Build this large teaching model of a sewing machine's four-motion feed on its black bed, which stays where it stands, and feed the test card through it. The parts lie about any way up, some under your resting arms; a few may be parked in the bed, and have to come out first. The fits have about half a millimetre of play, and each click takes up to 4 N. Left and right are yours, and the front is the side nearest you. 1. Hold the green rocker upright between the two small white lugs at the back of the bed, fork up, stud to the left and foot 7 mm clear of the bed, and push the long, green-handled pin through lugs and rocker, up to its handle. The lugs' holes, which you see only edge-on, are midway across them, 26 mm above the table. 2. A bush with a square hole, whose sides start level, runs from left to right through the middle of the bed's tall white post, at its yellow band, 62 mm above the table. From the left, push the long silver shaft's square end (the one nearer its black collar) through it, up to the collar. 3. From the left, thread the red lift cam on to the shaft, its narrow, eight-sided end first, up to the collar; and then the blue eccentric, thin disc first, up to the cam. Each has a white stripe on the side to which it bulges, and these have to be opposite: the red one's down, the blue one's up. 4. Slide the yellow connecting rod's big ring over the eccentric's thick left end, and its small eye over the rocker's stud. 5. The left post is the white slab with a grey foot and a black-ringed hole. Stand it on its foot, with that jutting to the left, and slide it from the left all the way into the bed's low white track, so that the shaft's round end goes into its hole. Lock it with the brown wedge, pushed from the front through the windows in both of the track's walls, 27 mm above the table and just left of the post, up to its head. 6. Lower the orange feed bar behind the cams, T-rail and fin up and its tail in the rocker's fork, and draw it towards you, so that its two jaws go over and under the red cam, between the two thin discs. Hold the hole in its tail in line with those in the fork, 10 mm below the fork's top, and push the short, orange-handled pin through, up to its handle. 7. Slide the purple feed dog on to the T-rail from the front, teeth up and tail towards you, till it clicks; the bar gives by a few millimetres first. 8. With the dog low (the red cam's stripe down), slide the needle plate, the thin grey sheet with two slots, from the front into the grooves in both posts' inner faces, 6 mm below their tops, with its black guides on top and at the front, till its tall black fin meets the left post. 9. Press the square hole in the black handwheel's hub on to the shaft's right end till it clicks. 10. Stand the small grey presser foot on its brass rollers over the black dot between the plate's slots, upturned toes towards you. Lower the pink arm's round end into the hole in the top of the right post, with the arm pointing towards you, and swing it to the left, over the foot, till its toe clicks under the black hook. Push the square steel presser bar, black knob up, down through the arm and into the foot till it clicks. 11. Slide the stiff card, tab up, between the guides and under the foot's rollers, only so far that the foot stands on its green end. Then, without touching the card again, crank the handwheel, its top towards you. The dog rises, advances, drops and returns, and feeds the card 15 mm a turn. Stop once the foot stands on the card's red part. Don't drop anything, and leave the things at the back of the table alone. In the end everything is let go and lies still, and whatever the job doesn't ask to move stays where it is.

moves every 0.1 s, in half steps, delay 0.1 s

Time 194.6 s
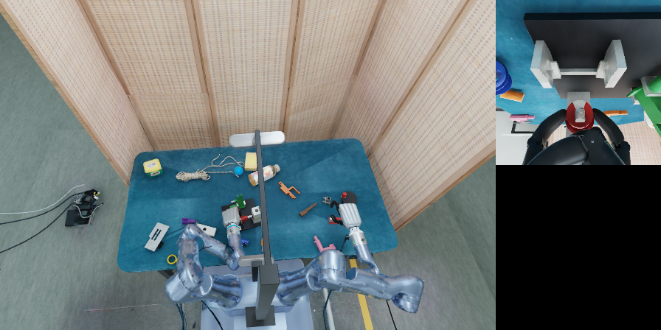C557 R592803382426559532495448585031e621743286 L488835386567571521471499596029e441767343

L508500502
L511500503
L511500503e517492509
L511498503e517490511
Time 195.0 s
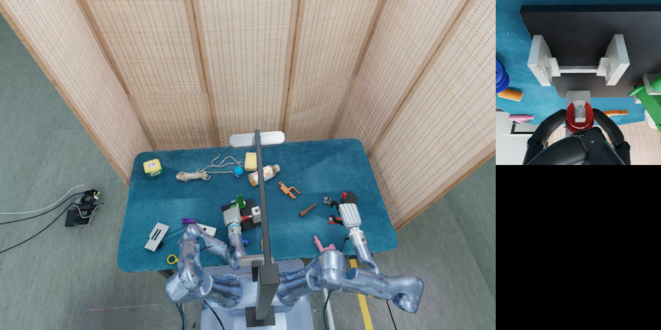C557 R592803382426559532495448585031e621743286 L490835387568571521470499596029e442767343

L508498502
L508500502
L511500503
L511500503
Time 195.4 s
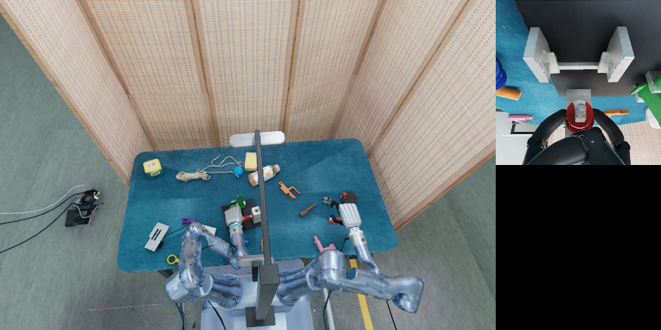C557 R592803382426559532495448585031e621743286 L491835387567571521471499596029e445765344

L510500501
L507498501e514490508
L504498500e509490509
L500500500
